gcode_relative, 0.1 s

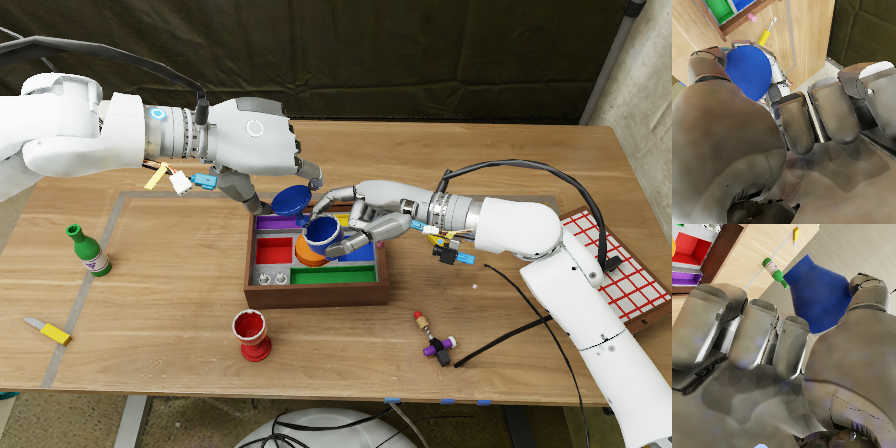R 436 -1 298, -45 76 -46, -89 -40 22, 51, tips -69 -134 229, -67 -200 230, -31 -147 129, -10 -149 125, 9 -156 118. L 453 53 381, 35 -9 -93, 42 -88 24, 54, tips -56 134 220, -58 203 221, -20 149 122, 1 151 118, 20 157 110. Camera 26 -13 889, 59 0 -80, -1 -100 0

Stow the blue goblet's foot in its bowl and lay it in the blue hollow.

T1 G91 G1 X0.0 Y0.0 Z0.0 A0.0 B0.0 C0.0 S5.0
T2 G91 G1 X-1.0 Y-5.4 Z-2.0 A0.7 B-2.0 C-0.4 S9.2
